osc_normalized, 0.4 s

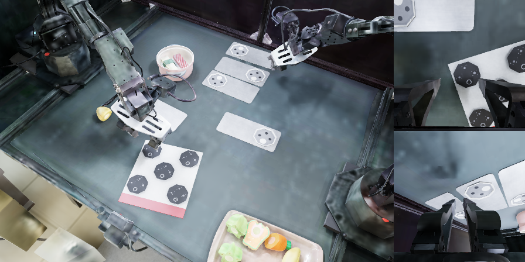R 302 -97 50, 23 50 -84, -87 49 5, 10. L -123 76 44, 11 5 -99, -4 -100 -5, 58. Camera -434 -263 683, 51 31 -81, 52 -86 0

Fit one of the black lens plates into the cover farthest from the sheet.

[0.063, -0.033, 0.001, -0.044, -0.024, 0.004, 0.69, -0.011, -0.011, -0.026, -0.010, 0.063, 0.189, -0.86]
